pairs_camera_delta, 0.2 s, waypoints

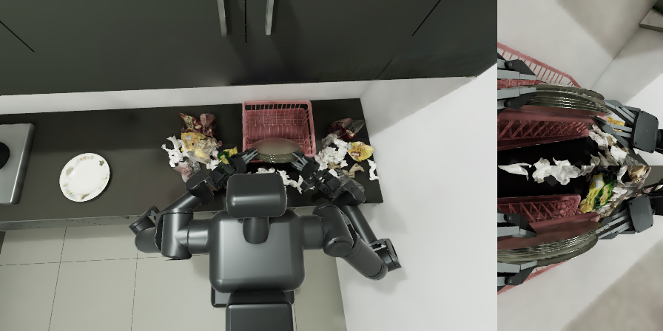R 208 -41 1145, -68 -61 40, 31 -73 -60, 35. L 22 -62 1147, 74 -57 35, 29 75 60, 12. Camera 1238, 0 -30 -95

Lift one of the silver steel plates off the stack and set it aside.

R: position x=-7 y=+0 z=-4 rotation rx=+0.1 ry=-0.2 rz=+0.0 grip=-1 | L: grip=-12
